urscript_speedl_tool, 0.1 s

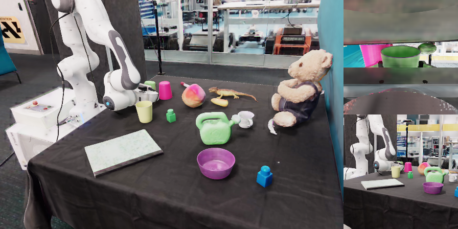R -154 493 1223, 56 17 81, -82 -3 58, 69. Camera 538, -3 46 89, 100 7 0

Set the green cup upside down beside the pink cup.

speedl(in_tool([0.005, 0.002, -0.001, 0.00, 0.00, 0.00]), a=5)
rq_move(42)
